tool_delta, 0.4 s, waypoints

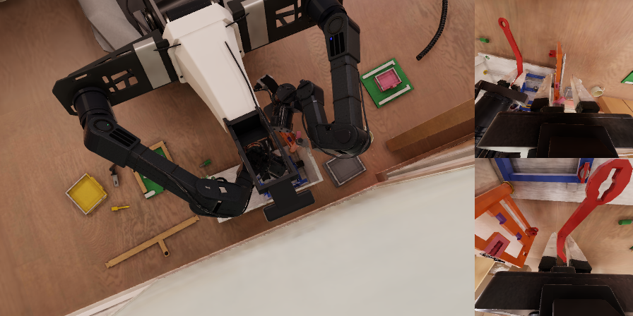R 64 1378 238, 4 96 29, -93 14 -34, 14. L 139 1299 340, 1 100 0, 83 0 56, 31. Camera 1494, 0 99 15, 100 0 0

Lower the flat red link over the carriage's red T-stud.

R501499522490500500486 L500500500500500500501
